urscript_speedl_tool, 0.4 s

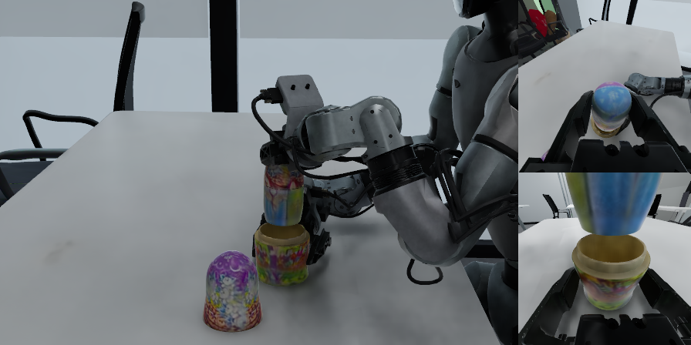R 34 431 883, -33 15 -93, -94 2 34, 76. L 32 278 889, -30 43 85, 94 0 33, 46. Camera 460, 0 32 95, 100 0 0

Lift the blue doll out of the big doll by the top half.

speedl(in_tool([0.000, 0.000, 0.000, 0.00, 0.00, 0.00]), a=5) # right
rq_move(0) # right
speedl(in_tool([0.000, -0.001, 0.000, 0.00, 0.00, 0.00]), a=5) # left
rq_move(249) # left
